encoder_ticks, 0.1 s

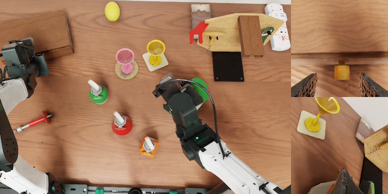R joints 33 74 28 15 26 -29, 343 -128 137, 88 3 -46, 35 -70 62, 0. L joints 14 106 55 6 -1 -1, 447 376 58, 67 21 -72, 29 -96 -2, 50. Camera 47 -26 869, 32 1 -95, 3 -100 0
2419,2893,2366,2219,2344,1714,0,2204,3259,2669,2115,2036,2033,50

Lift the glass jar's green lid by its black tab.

2364,2803,2385,2121,2284,1673,0,2219,3166,2632,2001,2073,2134,50
